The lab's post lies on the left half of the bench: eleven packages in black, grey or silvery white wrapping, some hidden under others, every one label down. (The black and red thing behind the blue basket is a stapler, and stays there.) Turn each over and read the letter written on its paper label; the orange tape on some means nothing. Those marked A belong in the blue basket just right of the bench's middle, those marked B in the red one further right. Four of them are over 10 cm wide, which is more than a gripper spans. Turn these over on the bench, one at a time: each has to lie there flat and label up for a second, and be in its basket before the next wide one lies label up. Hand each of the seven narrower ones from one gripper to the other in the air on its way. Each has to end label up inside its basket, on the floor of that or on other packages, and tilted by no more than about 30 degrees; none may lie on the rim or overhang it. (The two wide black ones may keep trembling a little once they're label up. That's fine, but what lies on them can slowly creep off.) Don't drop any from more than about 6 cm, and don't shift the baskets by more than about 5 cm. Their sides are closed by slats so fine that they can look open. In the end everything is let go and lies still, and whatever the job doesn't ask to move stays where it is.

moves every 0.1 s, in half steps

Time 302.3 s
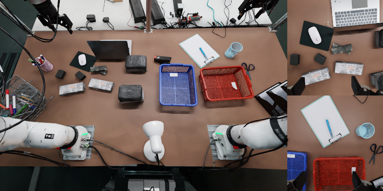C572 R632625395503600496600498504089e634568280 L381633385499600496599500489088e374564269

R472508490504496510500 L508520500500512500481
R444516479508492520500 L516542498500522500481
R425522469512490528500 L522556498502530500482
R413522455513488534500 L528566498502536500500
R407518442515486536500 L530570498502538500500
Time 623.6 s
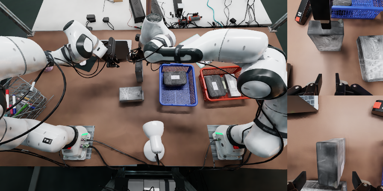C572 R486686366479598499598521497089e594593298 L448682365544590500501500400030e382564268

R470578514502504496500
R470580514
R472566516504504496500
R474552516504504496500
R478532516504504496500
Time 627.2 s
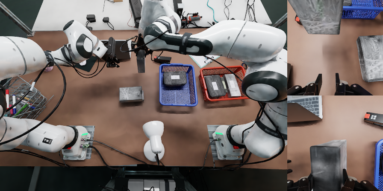C572 R487664369481598501598519494054e596589295 L448682365544590500501500400030e382564268

R508498488
R502506494
R498508500
R496506506
R494502508
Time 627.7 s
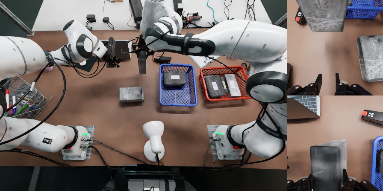C572 R490664367482598500598518495054e597587293 L448682365544590500501500400030e382564268

R492500508
R492500508
R492500508
R492500508
R494500506
R494502506
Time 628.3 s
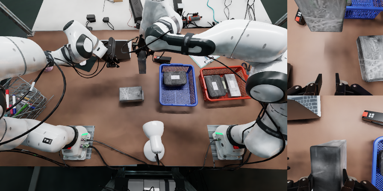C572 R489663367482598501598519495054e597587293 L448682365544590500501500400030e382564268

R494502504
R494502504
R496502504
R496502502
hold
hold
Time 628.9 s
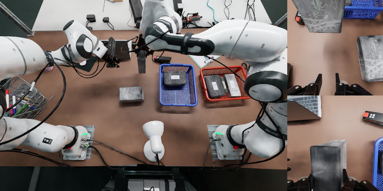C572 R489664368481598501598519495054e597588294 L448682365544590500501500400030e381564267

hold
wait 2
R524500478500498492490 L482500486
R549500459498498482490 L466500471
R571500441498498474490 L451498461
R591496431501500468490 L441496455498494490500
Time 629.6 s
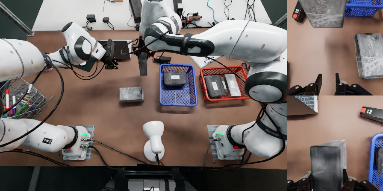C572 R491665363486599497599514496054e597587293 L445683361543590500502499400030e380564264

R605492430505502466490 L437492453496490478500
R615490432507504464490 L439490451494488470500
R619490434509504462490 L439492449495490464540
R621492434509506460490 L445492447493490462540
R621494436511506460490 L449490449495488462540
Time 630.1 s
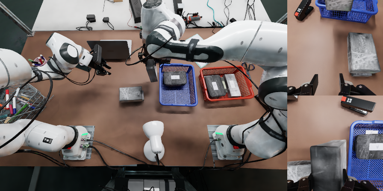C572 R505664350504600495600496499054e600580286 L434683352556583500510493401052e376562256

R619496438511506462490 L459496449493488460540
R621496440511506462490 L467502449495488460530
R623496440511506462490 L473506450495488460517
R623494442511506462490 L483502468476470470500
R621492442511506462490 L492492486458454479500
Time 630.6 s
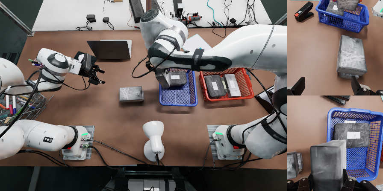C572 R519664338523597494597477500054e603575280 L427687342570571499521479404088e372562252

R621492442511504464490 L502482504444440485500
R621496442513504464490 L508476512436434489500
R621500442513504462490 L508476514434430489500
R621504442513504462490 L508476514434430489500
R611522450513504462490 L508476516432428491500
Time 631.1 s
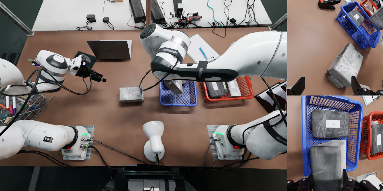C572 R534665326541591493591458500054e605572274 L426688341571570499555444438088e372562252

R603542458513502464490 L508478514432428491500
R597554464513502464490 L508478514432430491500
R582568475513502464490 L508478516432430491500
R568578485513502462490 L508478516432430489500
R554586495511502462490 L508478516434430489500
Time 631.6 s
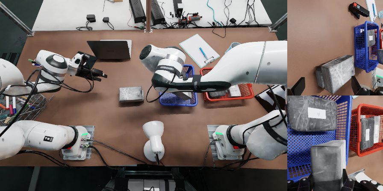C572 R545677319557582494582443500053e604573274 L426687340571570499570429498088e373562252

R542596501510502470490 L508478516432430491500
R536600505510502478490 L508480516432430491500
R532598509510502486490 L508480516432430491500
R534590511512500492490 L508480516422418491500
R540582513512500494490 L508480516410408491500
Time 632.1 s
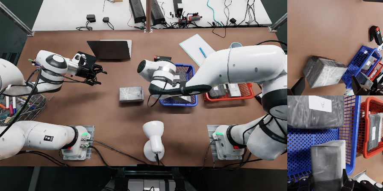C572 R547696317564577493577436501053e597579281 L426687341571570499555445562088e373562252

R542560513512500494490 L508480516402400490500
R540540513512500494490 L508480516400398490500
R536520513512500494490 L508482516398396490500
R532508513512500494490 L506482516398396492500
R536522513512500494536 L506482516396396492500
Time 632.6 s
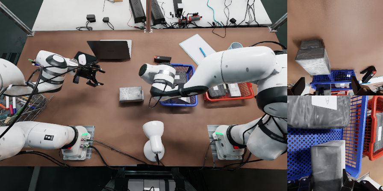C572 R549702317564577493577436501053e595581282 L427687341572570499497505600088e374562252

R540540513512500494536 L506482516396396492500
R540538513512500494536 L506482516396396492500
R540534513512500494528 L504484516396394492500
R526530512512500504515 L504484516396394492500
R512528514512500516500 L504484516396394492500
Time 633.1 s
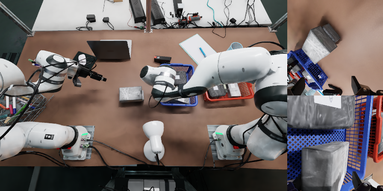C572 R549707318562578494578438500089e595582283 L427687341572570499441562551088e374562252

R506526512512502524500 L506504494422422479500
R512520510512502528500 L506526474449448465500
R518514504510502522500 L504528472473472466500
R520508496508502522500 L508546472481480462500
R518506490506502524500 L516554480485484456500
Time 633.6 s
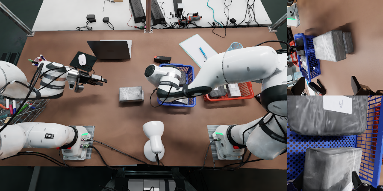C572 R546712320551586497586449498089e598580283 L428691334580560499440579512088e374562254

R518502488504502520500 L518546494491486462500
R522500486504502520500 L518560494491488460500
R522500486502500520500 L522564494489486456500
R524498486502500516500 L518550502493488462500
R528494486502500510500 L516558502498490474500
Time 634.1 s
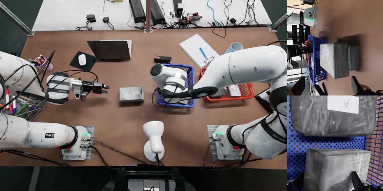C572 R543714321539592498592461497089e602577281 L432702324592540498460592498088e373566274

R530490486 L514556510504490484500
R532490485 L516550512508492488500
R532490485 L514532520508492492500
R532492485 L516528520508494492500
R532492487 L518524520508494494500
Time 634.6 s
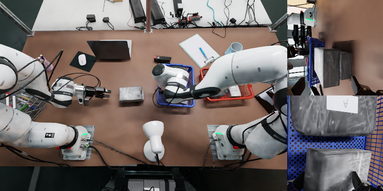C572 R544713321537593498593463496089e603575280 L433710320593537499463593496088e374570285

R530494486 L518524520510494494500
R522500488 L518526518510494494500
R512504492 L516526518508496494500
R502506496 L516526518508496494500
R496506500 L516524520508496494500
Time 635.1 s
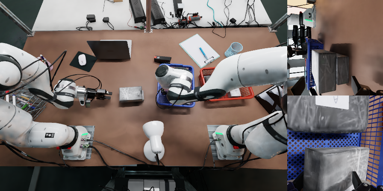C572 R548713319537593499593463496089e606573277 L434713318593537499463593496088e374572289

R494504502 L516522522508494494500
R494504504 L516520524508494496500
R494504504 L514514526510494496500
R494504504 L514510528510496496500
R494504504 L512508528510496496500
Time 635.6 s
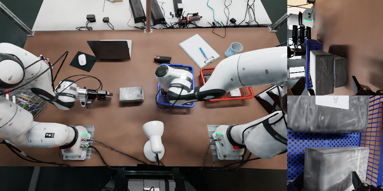C572 R548713319537593499593463496089e606573277 L435715317593536499464593496088e374574291

R494504504 L512508530508496496500
R494504504 L512508530508494496500
R494504502 L510508524506496496500
R496504502 L508508514504498496500
R498504502 L504506508
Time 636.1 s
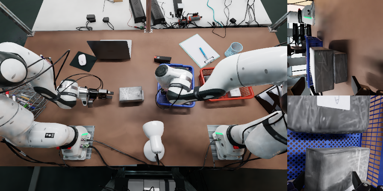C572 R547713319537593499593463496089e605573278 L436716320594535502465594498088e375575293

L500502504
hold
L498494500
L498494500
R504498500 L498494500
R504498500 L498494500
R504498500 L498494500
R504498500 L498494500
R504498500 L498494500
L498494500
R496486500 L498494500
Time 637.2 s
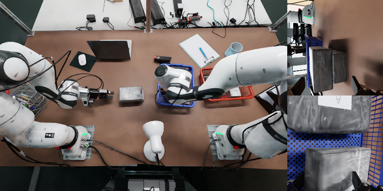C572 R547713319537593498593463496089e605574278 L437717321594534502466594498088e375576295

R490474500 L498494498
R484454500 L498494498
R478438498 L496496496
R472398496 L496498496
R468362493 L496498494
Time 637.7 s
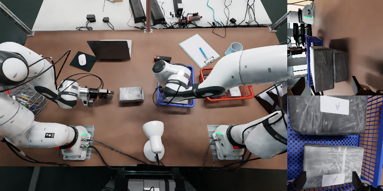C572 R544705320538592497592462496089e606573277 L437716321594534502466594499088e375576294

R460356495 L498500496
R454366495
R436404499502498518500
R420438501499498534500
R440470499500498530500
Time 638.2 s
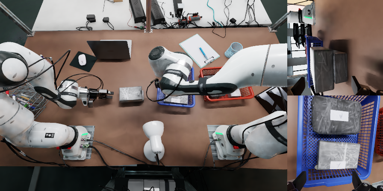C572 R533685321530595497595470497089e609570271 L437716320594534502466594499088e375575294

R466486501490456522460
R488494500480412512460
R496496498472380510460
R496498496470368510460
R496498496468362509476
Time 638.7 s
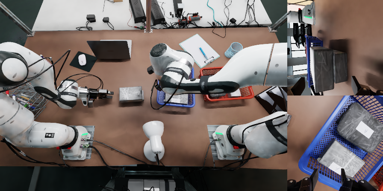C572 R531684321525597496579482558041e610569271 L436716320594534502466594499088e374575294

R496498498468360507482
R498500498468358507500
R498500500470356506500
R468508503484398520500
R438514509495440534500
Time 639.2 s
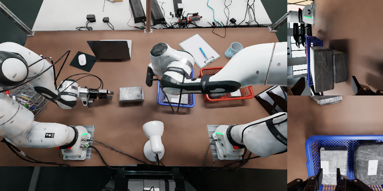C572 R528683321520598496509502600031e611569272 L436716320594534502466594498088e374575294

R442516509501474532500
R436524505501488536500
R428530503501494542500
R440526501501496536500
R440534501501498538500
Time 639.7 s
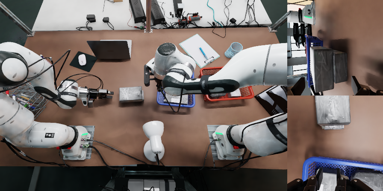C572 R515687323497600497499503600031e611569273 L436716320594534502466594498088e374575294

R432542501501498542500
R442538499501498534500
R444552499501496538500
R440562499501496542500
R452552497501498536500
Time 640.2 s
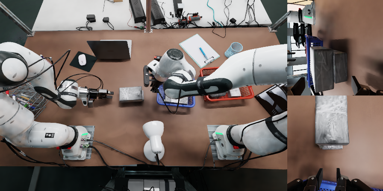C572 R505693324475597498497502600031e611571276 L436716320594534502466594498088e374575294

R462560495501498536500
R466560493501498536500
R468558493501498536500
R478544494502498524500
R482538494500500514500e489524538
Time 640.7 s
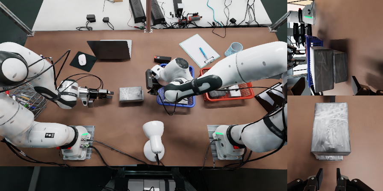C572 R500705325456590497495501600030e609576286 L436716320594534502466594498088e374575294

R480530494500500508500
R478524494502500506500
R476522494
R476522496
R476522496
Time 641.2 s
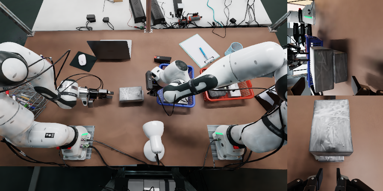C572 R499709324455589496495501600030e608578289 L436716320594534502466594498088e374575294

R478524498
R478524500
R480520500
R480514500
R482508500
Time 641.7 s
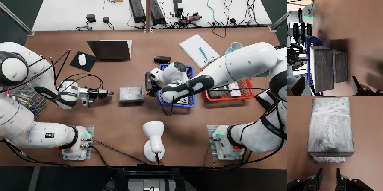C572 R498712324454589496495502600030e606580291 L436716320594534502466594498088e374575294

R484506498
R486504498
R486504498
R488504498
R492504498
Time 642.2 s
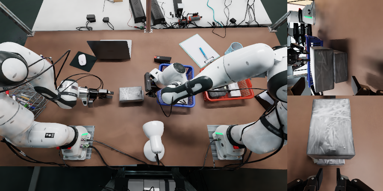C572 R496712324453588497495500600030e605581291 L436716320594534502466594498088e374575294

R496502500
hold
hold
hold
hold
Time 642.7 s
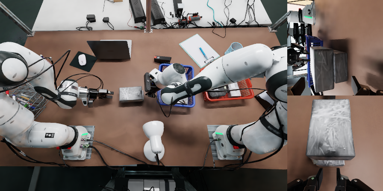C572 R496712324453588498495500600030e604581291 L436716320594534502466594498088e375575294

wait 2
R496514500 L524500494500502504500
R490528500 L550502487500506506500
R476530500 L560506489502506506500
R462528497 L560508491502506504500
R450516497 L550508495
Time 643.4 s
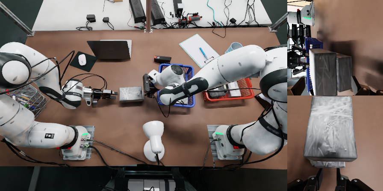C572 R495716324454589498494499600030e602583293 L443717319593536501464593499088e377575294

R446508497 L540508499
R444502497 L524510498
R446500497 L514510498
R446498497 L508510498
R444498495496504500500 L506510498
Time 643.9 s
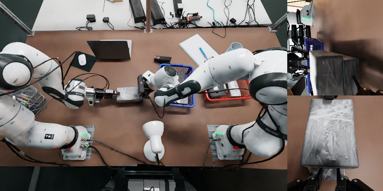C572 R484717323453588498493498600030e596587292 L447716320593536500464593500088e379575293

R444498495496504498500 L506510498
R444500495494504498500 L506510498
R460500497494504498500 L506510496
R474500498496504498500 L504510498
R488502500496504498500 L504496498
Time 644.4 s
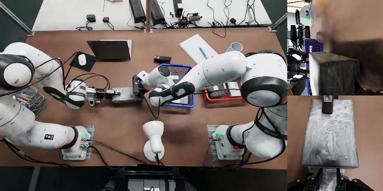C572 R477717323452588498492498600030e591590291 L449717319593537500463593500088e380575293

R496500500496506498500 L504482502
R512492498496506498500 L506466502
R526484498496506498500 L508450502
R550466499 L508442502
R574448501 L510436498
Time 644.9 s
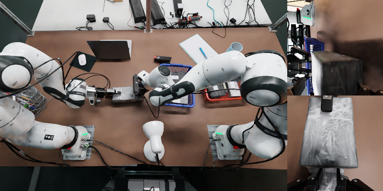C572 R478717324453588498494499600030e592589292 L450715321593537500463593499088e380574291

R572446495 L506444492
R576434491 L502456486
R576428485 L496468482
R562442481 L494476482500500502460
R550458481 L492480484500500502460
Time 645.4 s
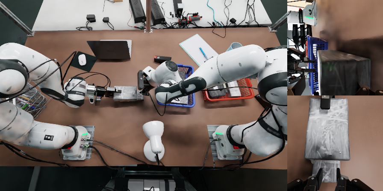C572 R486708326452588499496499600030e600583290 L451711321593537500463593499078e381572287

R540474481 L494482484502500502460
R530484478 L494480486502500500460
R524488484 L496482492502500500460
R516490492 L496490496502498500460
R510492498 L496496500500498500460
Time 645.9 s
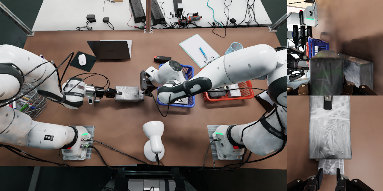C572 R490706323453588498495500600030e603579288 L451708319593537500463593500051e380569283

R502496502 L498502502500498500460
L498504506
R494502502 L500504508
R494502502 L500504508
R494502502 L500504508
R494502502 L500478506
R494502502 L500454506
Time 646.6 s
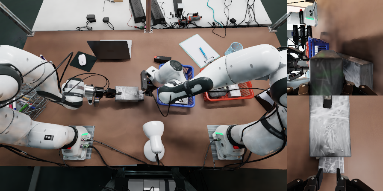C572 R491705323453588498495500600030e604579287 L450708319593537500463593499051e380569280

R494502502 L496426510
R494502502 L490402508
R494502502 L484396502502504500460
R494502502 L472396506502506504460
R494502502 L464400513502506506460
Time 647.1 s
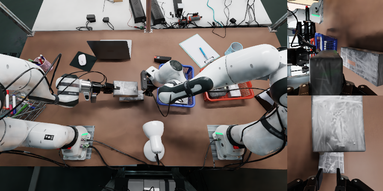C572 R491705324453588498495500600030e604579287 L449694324593537502463593498050e378564267

R496502502 L462414517502506506490
R496504500 L455436535502506508490
R496504500 L451458549502506510490
R496504500 L453474557500506512490
R496504500 L455486573500508512490
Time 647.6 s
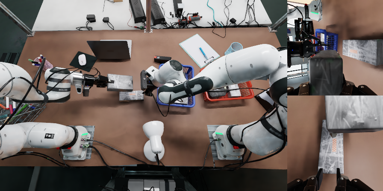C572 R491705324453588498495500600030e604579287 L441684332590543503457590499049e375562255

R498504500 L457492581498508514490
L459500581498508512490
L457510585498508512490
L457516585496508512490
L459520583496510512490
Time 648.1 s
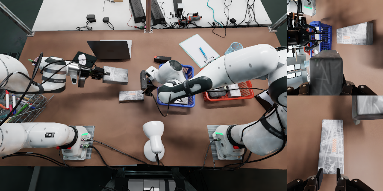C572 R490706324453588497495500600030e603579288 L433682345586550503450586500049e374562259

L471518564496510510490
L475518556496508508490
L477518548496508508490
L477516542496508508490
L477512538496508508490
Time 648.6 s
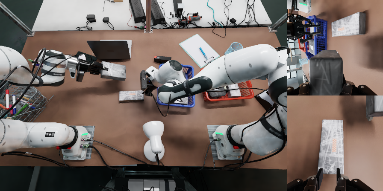C572 R490706324453588497495500600030e603579288 L429684354584554503446584500049e374563266

L479512534496508508490
L482512530496508506490
L482514528496508506490
L482514526496508506490
L482516526496508506490
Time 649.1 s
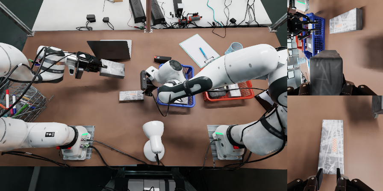C572 R490706324453588497495500600030e603579288 L427683358583556503444583500049e374564269

L484516522496508504490
L488514518496508504490
L490514512496508504490
L492514510496508504490
L492514508496508504490
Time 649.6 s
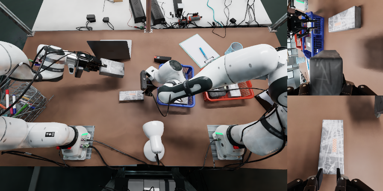C572 R490706324453588497495500600030e603579288 L426684360582557502443582500049e373564270

L492514506496508504490
L494512508496506502490
L498508504
hold
L506498496
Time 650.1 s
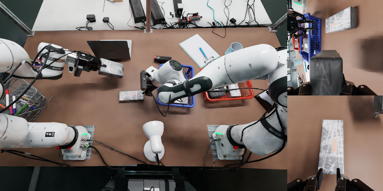C572 R490706324453588497495500600030e603579288 L424686361581558499442581500049e373565273

L506494496
L504494496
L502494496
L500496496
L500496496
